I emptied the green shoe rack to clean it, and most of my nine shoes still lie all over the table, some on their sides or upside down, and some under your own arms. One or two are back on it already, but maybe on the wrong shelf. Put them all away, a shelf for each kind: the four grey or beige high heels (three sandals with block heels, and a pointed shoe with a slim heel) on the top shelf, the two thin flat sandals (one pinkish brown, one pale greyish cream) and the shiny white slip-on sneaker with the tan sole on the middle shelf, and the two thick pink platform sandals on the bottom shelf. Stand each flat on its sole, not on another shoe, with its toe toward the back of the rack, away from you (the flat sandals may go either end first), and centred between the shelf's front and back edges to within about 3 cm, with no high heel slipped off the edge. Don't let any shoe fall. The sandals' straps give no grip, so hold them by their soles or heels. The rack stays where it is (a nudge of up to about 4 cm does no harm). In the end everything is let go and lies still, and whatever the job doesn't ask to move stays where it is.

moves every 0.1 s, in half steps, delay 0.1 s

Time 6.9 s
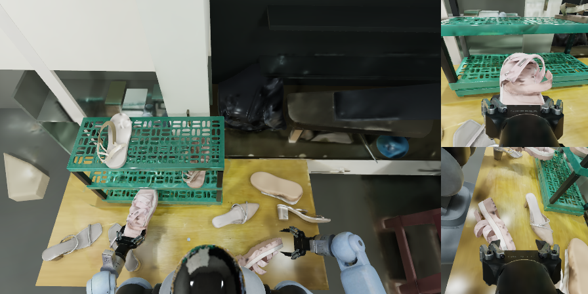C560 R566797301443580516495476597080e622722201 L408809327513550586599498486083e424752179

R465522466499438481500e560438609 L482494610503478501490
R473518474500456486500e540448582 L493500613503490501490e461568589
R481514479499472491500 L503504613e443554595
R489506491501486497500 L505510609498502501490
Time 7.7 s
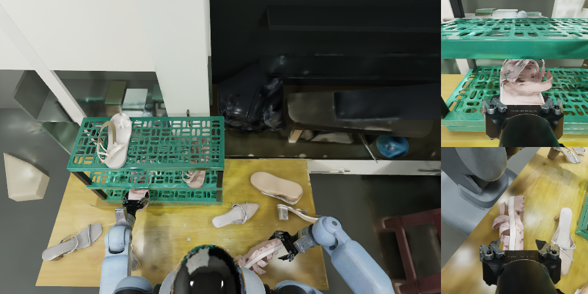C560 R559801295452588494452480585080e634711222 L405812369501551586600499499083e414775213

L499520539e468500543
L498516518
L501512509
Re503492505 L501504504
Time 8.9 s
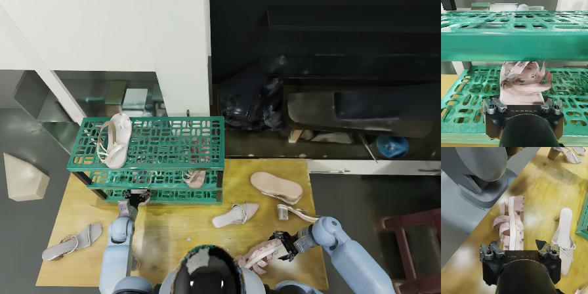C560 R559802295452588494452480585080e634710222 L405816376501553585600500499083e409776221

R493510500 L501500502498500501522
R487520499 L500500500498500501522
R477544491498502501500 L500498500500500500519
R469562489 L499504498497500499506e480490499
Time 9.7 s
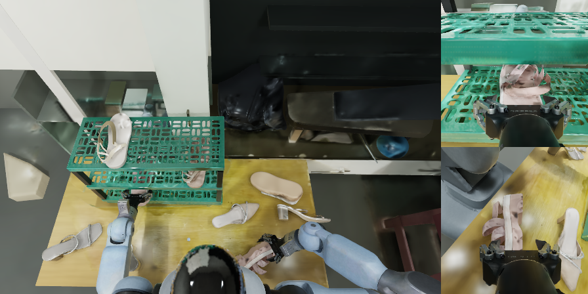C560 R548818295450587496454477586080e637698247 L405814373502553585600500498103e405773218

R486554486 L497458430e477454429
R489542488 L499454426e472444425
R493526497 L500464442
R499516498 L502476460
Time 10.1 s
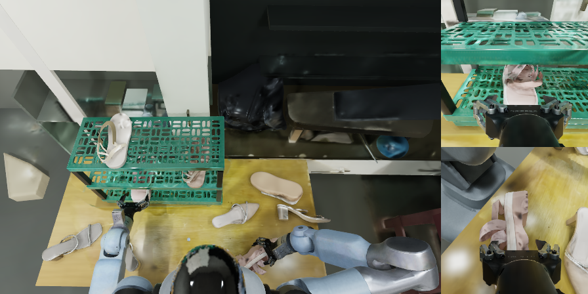C560 R544827293451587494453479586080e634694268 L405806361501553585600500499103e403766207

R501508502 L501488480
R504504502 L502498492e486484493
R505502504 Le484488498
R505502504 L502504499
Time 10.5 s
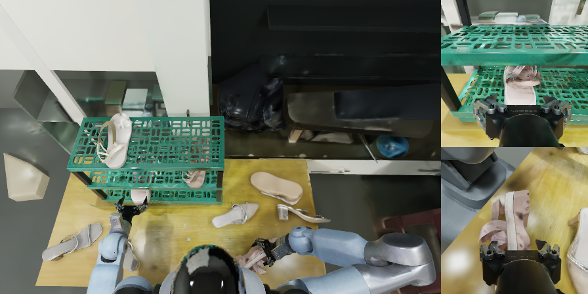C560 R544829292451587494453479586080e634694271 L404804357501553585600500499103e402762202

R504502502 L503504498
R504502502
hold
hold
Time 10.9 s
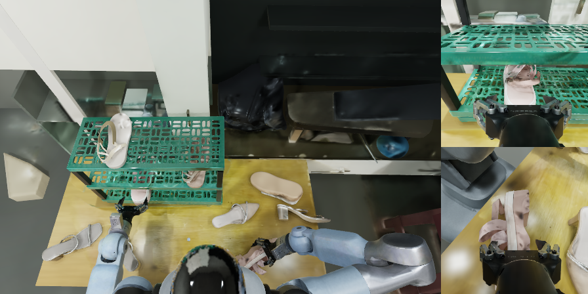C560 R544829292451587494453479586080e634694271 L405804357501553585600500499103e401762202

hold
hold
R500500500502500499460
R500500500500500500460
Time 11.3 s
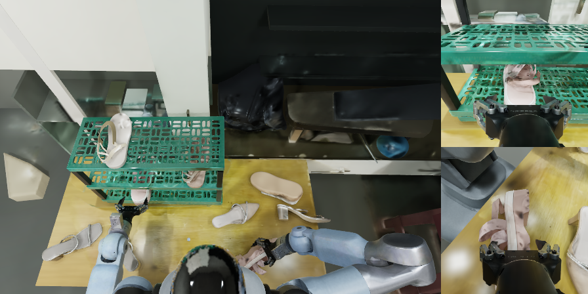C560 R544829293452587495453479586075e634694271 L405804357501553585600500499103e401762202

R496498498498500501460
R500500500500500500460
R502502499500500500460
R502502499500500500460
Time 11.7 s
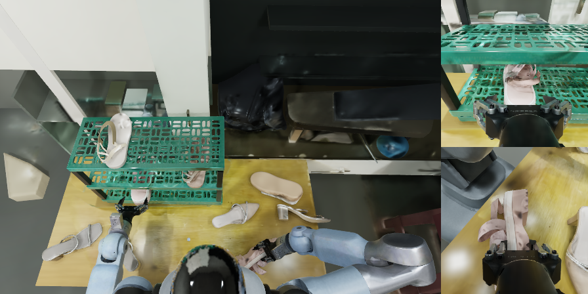C560 R544829293451587495453479586044e634694271 L405804357501553585600500499103e401762202

R502502499500500500460
hold
R502494499
R502486499
R499468498
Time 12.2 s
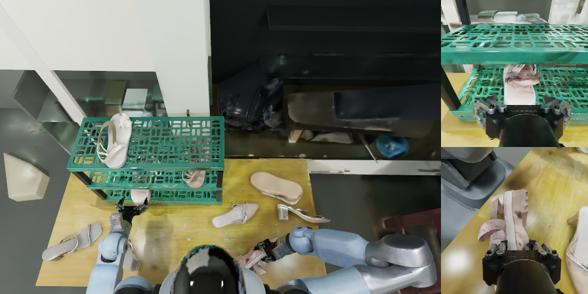C560 R545828293452587495453479586043e634694269 L405804357501553585600500499103e401762202

R494452502
R487444506
R487444506
R489456505
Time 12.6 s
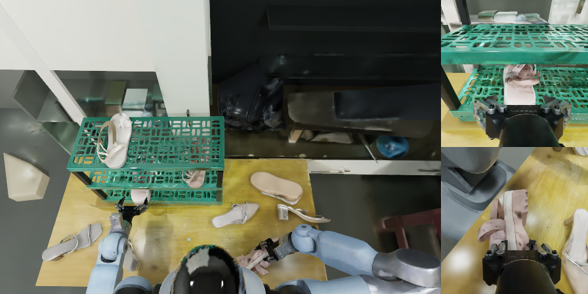C560 R546820292453588494453481586043e636694258 L405804357501553585600500499103e401762202

R489468505
R491482504
R491490504
R492492503
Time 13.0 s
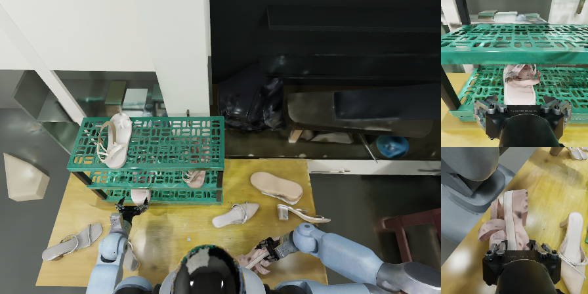C560 R545816292452588494453480586043e638696250 L405804357501553585600500499103e401762202

R492492503
R492494503
R495496503
R497496502
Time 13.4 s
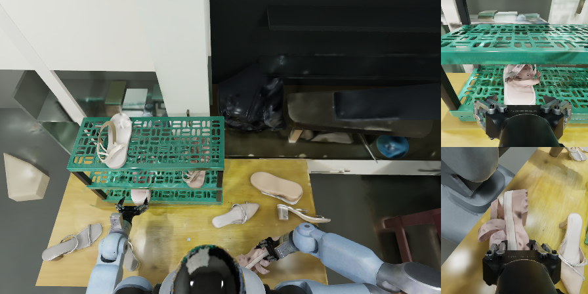C560 R545816292452587495453479586043e638696250 L405804357501553585600500499103e401762202

hold
hold
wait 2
R489500505496506501490 L509498492506506508500
R479500512492512503490 L517496482510512515500
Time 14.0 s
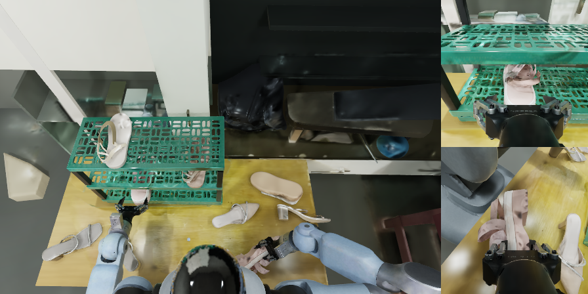C560 R543815293451587495454480586043e637695252 L405804357501552585600501498103e401760201

R459500522483524504490 L543498452518526527500
R442500529474536505490 L560496431527536537500
R425492535466540503490 L583508404527544540500
R416488537458546502490 L593508395530550542500
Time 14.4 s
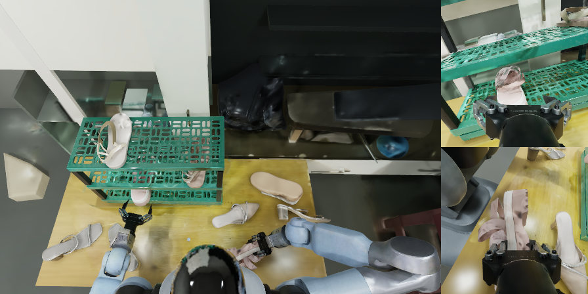C560 R534814297447584493471489595043e634691267 L412800350507539592596522484103e398751192

R422482535460538498490 L598512391528552539500
R437480528463528496490 L597516392526550536500
R457482522475518495490 L598512399527552533500
R475488517484510494490 L599512403525552531500
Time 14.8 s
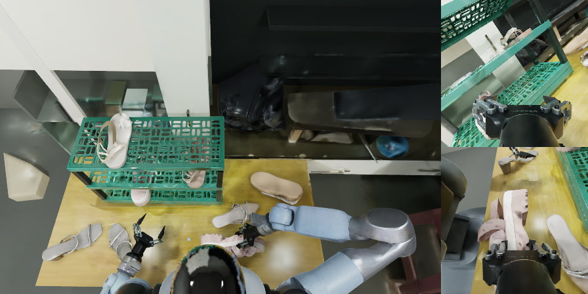C560 R517809303444581483501522598043e625691289 L436800326538520590569559458103e397737183

R492496506491504497490 L602512411528552532500
R499500506 L606510417530554531500
R503504501 L608510428532554529500e469510530
L612508437536556529500e451512549
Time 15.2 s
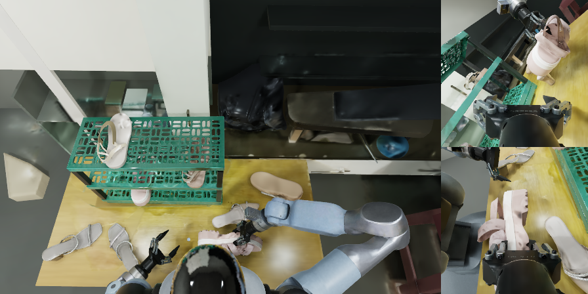C560 R515807304445581480505527596043e623691293 L459802307567515572533582453103e396735183

L609510447533554528500
L599508461532548527500
L570502480526534517500e453512563
L543498493517522511500e443500567
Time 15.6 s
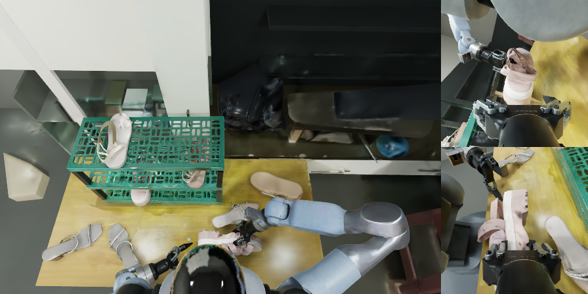C560 R515808304445581480505527596043e623691293 L480804296586516547499595468103e389739191

L522504493507512507500
L509498499
hold
hold
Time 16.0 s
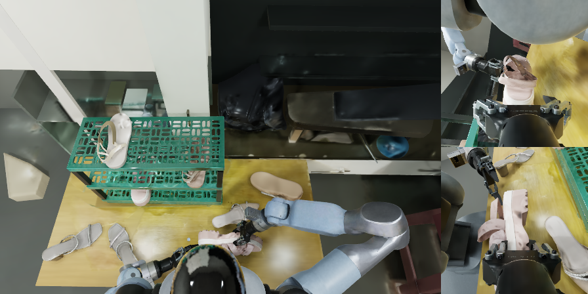C560 R515808304445581480505527596043e623691293 L484804295589517542494596473103e383739199

hold
L509502506
L517502511
L533506517e484516537
L547508524e483526547
L558512522
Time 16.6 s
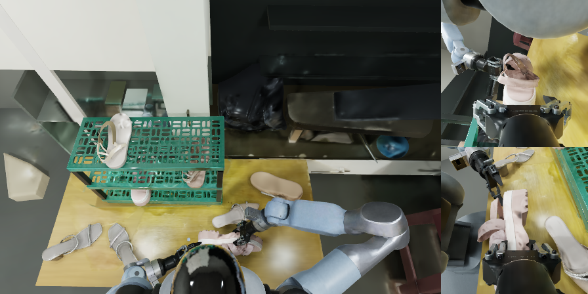C560 R515808304445581480505527596043e623691293 L488805298589518543494596473103e383742202

L562510528
L558508529e519548528
L551506526e512540536
L540508517
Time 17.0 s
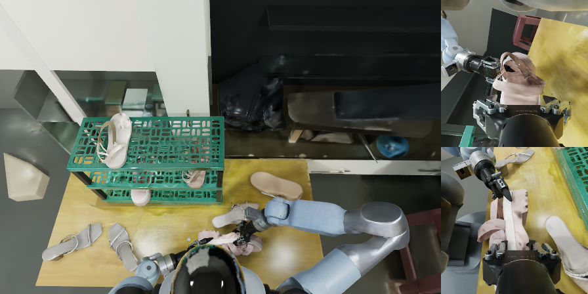C560 R515808304445581480505527596043e623691293 L500808303589518542494596473103e386751207

L532504515
L519504511
L511502509e497508517
L504502507e491502516
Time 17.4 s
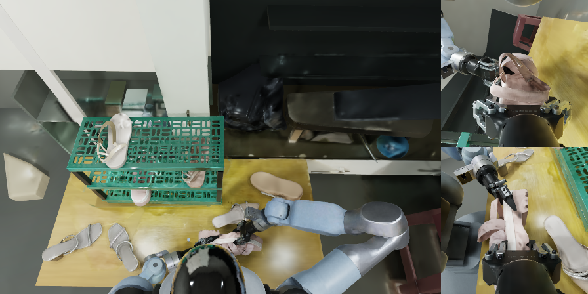C560 R515808305445581480505527596043e623691293 L506808305589517542494596473103e388756210

R498498497
R498498497
hold
hold
L498502501498500501460
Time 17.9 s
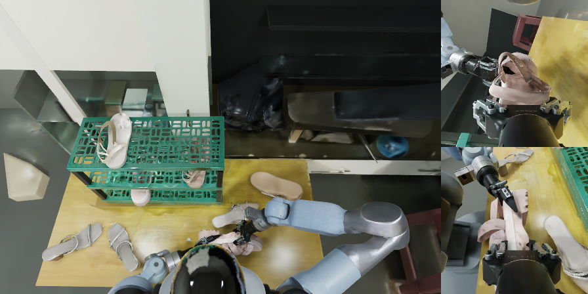C560 R515808305445581480505527596043e623691293 L506808306589517542494596473103e387756212

L498500501498500501460
L498500501500500500460
L499498503502500499460
L501498502500500500460e492498510
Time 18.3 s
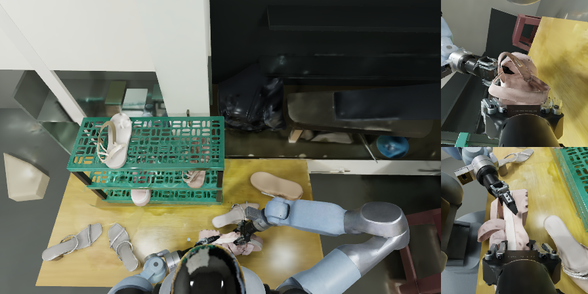C560 R515808305445581480505527596042e623691293 L506809305589518542494596473083e387755212

L501498502500500500460e492498510
L501498502500500500460
hold
hold
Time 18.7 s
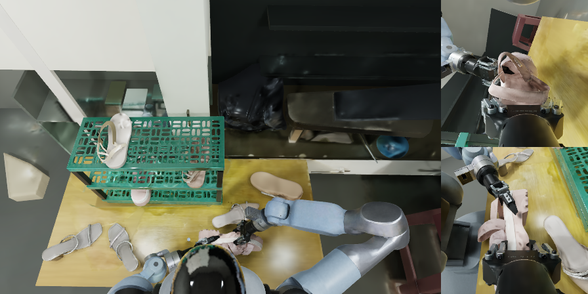C560 R515808305445581481505527596042e623691293 L506809305589518541493596473082e386755213

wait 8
R499498498500500500528
R501498497500500500528
R499500496501500502523
R506504508502502499507
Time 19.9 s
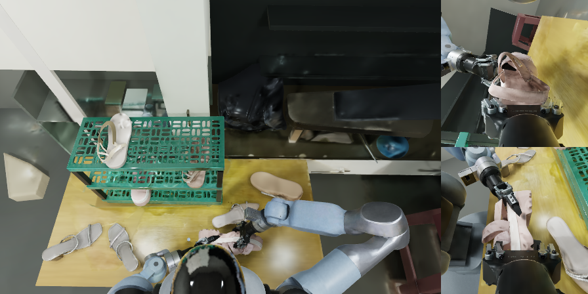C560 R514807303444580479504527596065e623691293 L506809306589518542493596473082e386755213

R512500511
R516490513
R529466514 L482496498497494492490
R540450517 L466496499496490486490e486480493
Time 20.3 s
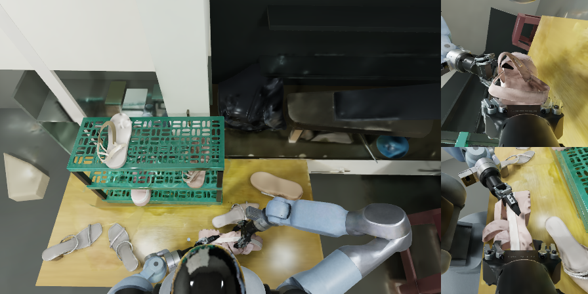C560 R516805304444581480505528596069e624689290 L505808306589517543495596473082e386754213

R555436533503502498500 L426506497488476479490e483464475
R567430542504504495500 L397504497483464471490
R580446569506508491500 L381512488473454467490
R591462586507512486500e509470463 L377510488471448467490
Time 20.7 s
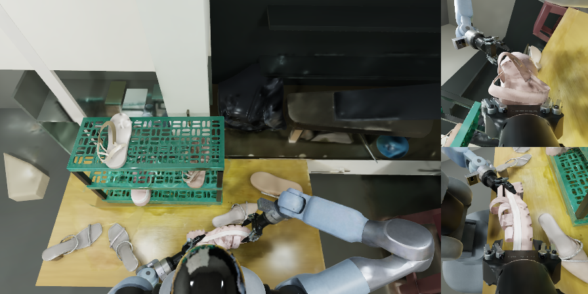C560 R528792310446582480506527596069e630684278 L489806307580504559521592466082e384748207

R603484604508516483500e499468484 L389508485467448469490
R606496612508518480500 L400508487466448470490
R608510618508520480500 L419502494462448472490
R606514617508518480500 L431500498460450472490
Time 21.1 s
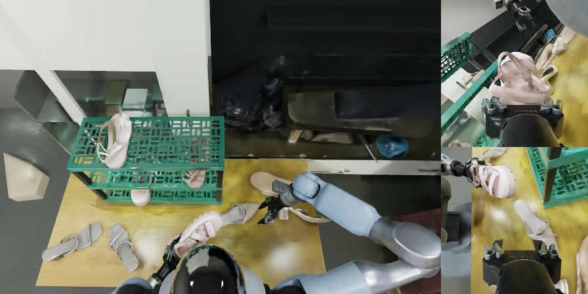C560 R547789329455589489519521596069e630679275 L466808306552507585556573460082e386738194

R607522614507518478500 L450494507458452470490
R604528613507520478500 L457494519458452470490
R604536613509520477500 L470488542462454465490
R604540613509520477500e463488560 L476488562465454461490
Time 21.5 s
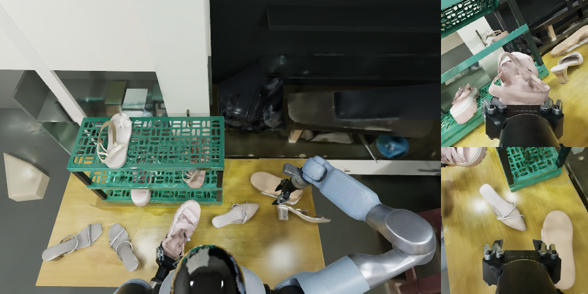C560 R567793352468595498533513594069e625677283 L454810309521529593583545467082e392734185

R593546599508518476500e458492564 L483482590471456457490e577570482
R588552588507516474500 L489478613476458453490e597606501
R561542556503512483500 L489480632487466463490
R542530537504508488500 L494480639496474472490
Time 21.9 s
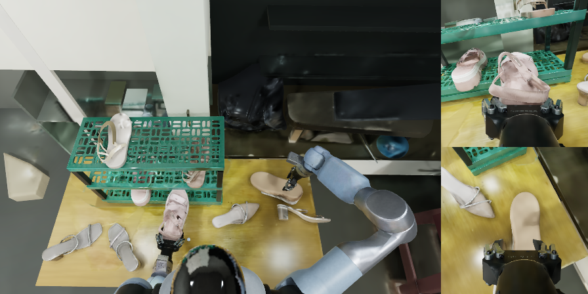C560 R583802370483598505544503590069e618676295 L450811326504548587599510490082e407748184

R522514522503504493500e482494519 L495490633500486486490
R507504510e484486516 L496496628504496495490
R511500505 L497504622
R509500503 L498506619
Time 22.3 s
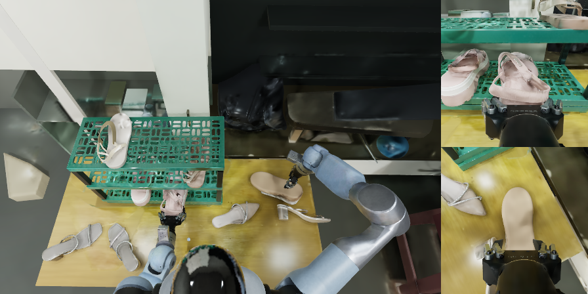C560 R586805373486599507546501589069e615676299 L450811351502550587600500498082e417769201

R507500503 L499508607498500501490e497550610
R507498503 L500514594e489536606
R507500503e488486508 L501516569497500502490
R504500502e485484510 L501522545
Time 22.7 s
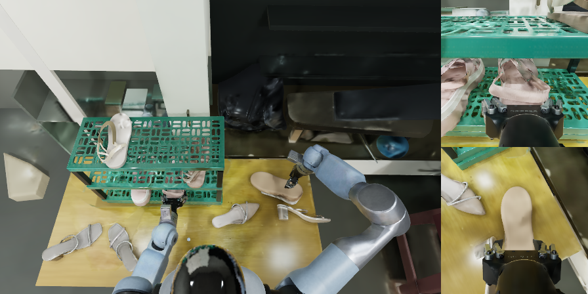C560 R587805374486599507547500588069e615676299 L450814371501552586600500499082e418779220

R503500501 L503516522e479502533
L501510509499502498490e467494522
L501504504
L501498504
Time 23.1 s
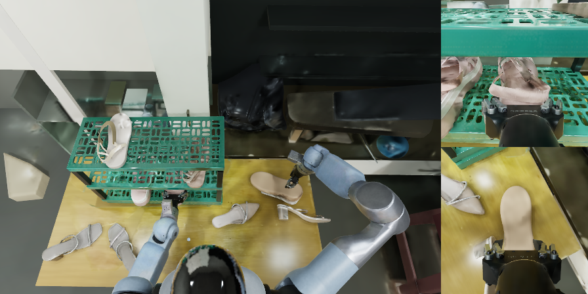C560 R587805374487599507547500588069e614674299 L450817375501553585600499499082e415780227

hold
hold
hold
hold
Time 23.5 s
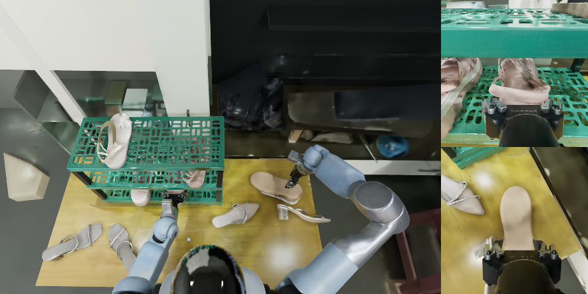C560 R587805374487599507547500588069e613674300 L450817375502553585600499499082e415780227

hold
hold
R498512501500500500534 L498500501501500502523
R497526502500498500534 L500500500500500500523
R493556504499498498524 L502500499500500500519
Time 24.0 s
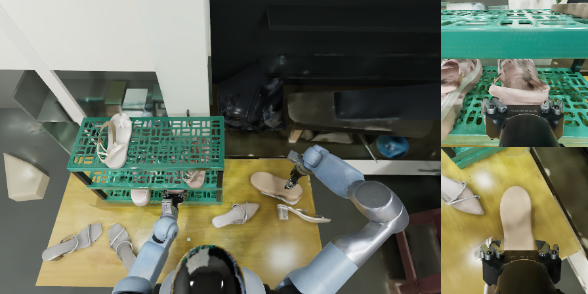C560 R587807374487599507546500589087e613675301 L450816375502553585600500498091e414780227

R489576509500498500508 L501504497498500501506e478494510
R488586503 L498500489e472490504
R493586504 L502492484
R492572506 L502480460
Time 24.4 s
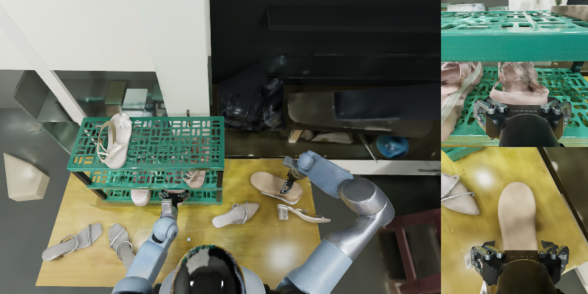C560 R585822375487599507545500589102e610683307 L450815375501553585600500498103e411779227

R494560506 L501470440
R497544507 L497460427e460464450
R497536502 L499456423e452458450
R493530493 L503466440
